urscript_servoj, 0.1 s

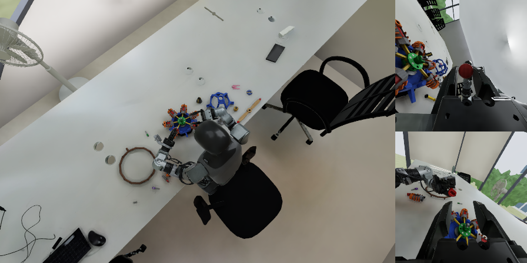R joints -10 -10 -9 -32 5 7 67, 245 -44 203, 44 90 0, 85 -42 32, 39. L joints -32 15 32 3 -60 92 -47, 268 58 180, 33 -91 25, -37 12 92, 25. Camera -76 196 1235, 23 -20 -95, -68 -74 -1
servoj([-0.1715, -0.1816, -0.1612, -0.5609, 0.0905, 0.1136, 1.1765]) # right
rq_move(134) # right
servoj([-0.5509, 0.2609, 0.5568, 0.0453, -1.0423, 1.6106, -0.8284]) # left
rq_move(176) # left

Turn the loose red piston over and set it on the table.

servoj([-0.3096, -0.1275, -0.0370, -0.3432, 0.0298, -0.1126, 1.1838]) # right
rq_move(137) # right
servoj([-0.5742, 0.1888, 0.5734, 0.1563, -1.2899, 1.6106, -0.6814]) # left
rq_move(255) # left
